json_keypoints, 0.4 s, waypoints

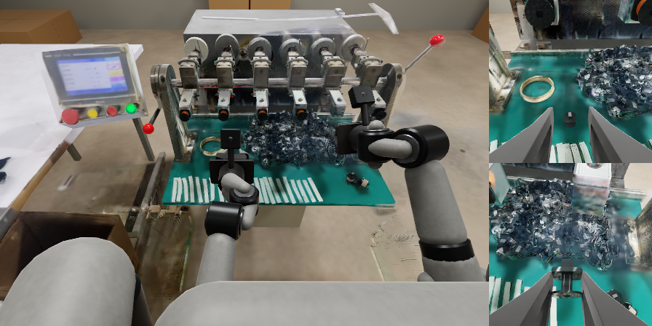R 545 -187 213, 83 8 -55, 12 -99 3, 24. L 525 87 166, 98 0 -22, 0 -100 0, 30. Base. Camera 63 58 600, 70 0 -71, 0 -100 0
{"right": {"points": [445.3, -197.2, 280.0, 541.9, -165.5, 212.7, 547.3, -208.8, 214.1]}, "left": {"points": [408.1, 87.7, 192.9, 525.1, 62.1, 166.4, 525.2, 112.5, 166.4]}, "base": [0.0, 0.0, 0.000]}

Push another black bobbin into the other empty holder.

{"right": {"points": [462.8, -190.6, 299.2, 563.0, -168.3, 234.2, 564.2, -206.2, 234.1]}, "left": {"points": [408.2, 88.2, 193.1, 524.8, 62.5, 165.6, 525.3, 112.1, 165.8]}}
